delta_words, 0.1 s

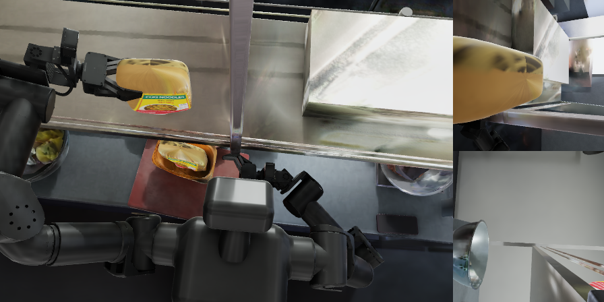R -41 1072 280, -99 -12 6, 7 -4 100, 106. L -215 724 415, 94 34 -1, -2 2 -100, 55. Camera 1416, -1 95 32, 100 1 0

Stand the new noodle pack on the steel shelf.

R right 0 tipaway 0 open 1 L left 1 down 23 away 2 tipnear 1 close 11
